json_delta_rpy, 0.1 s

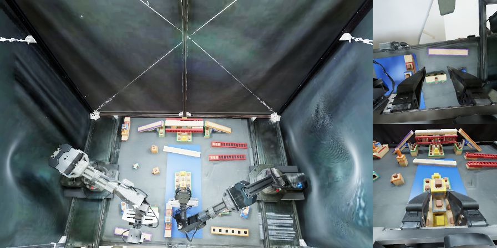R -34 3 68, 93 2 -37, 2 -100 -2, 31. L -226 181 152, -38 6 -92, 8 100 3, 53. Camera -248 -11 1233, 45 0 -89, 1 -100 1

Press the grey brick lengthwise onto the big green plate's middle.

{"right": {"position": {"x": -0.6, "y": -0.2, "z": 0.0}, "grip": 0.00}, "left": {"grip": 0.80}}
